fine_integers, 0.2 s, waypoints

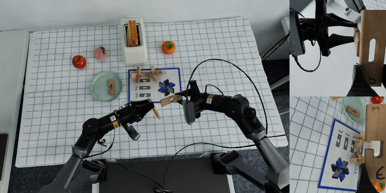R 256 -86 283, 40 61 -69, 79 16 60, 28. L 229 37 304, 41 -91 -9, 55 32 -77, 28. Camera 42 58 974, 31 -1 -95, -6 -100 -1
25559,-8572,28306,-16064,-23878,-12350,2795,22912,3726,30431,2546,18956,-14809,2838

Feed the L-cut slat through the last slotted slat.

25029,-7114,28334,-15693,-23936,-12381,0,22912,3726,30431,2538,18955,-14836,60
